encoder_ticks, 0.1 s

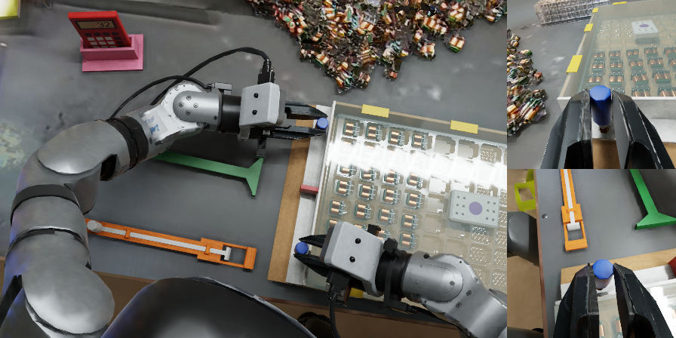R joints -71 -62 102 -13 51 -13 25, 177 -14 68, -14 82 -55, 99 14 -4, 14. L joints -47 45 -72 40 -57 -39 -34, 333 45 57, 42 -89 -17, -91 -40 -13, 15. Camera 100 17 724, 20 11 -97, 47 -88 0
1243,1342,3213,1900,2628,1899,2338,14,1516,2561,1227,2502,1404,1606,1657,15

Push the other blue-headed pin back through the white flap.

1246,1343,3212,1899,2628,1891,2339,0,1516,2561,1227,2502,1404,1606,1657,0
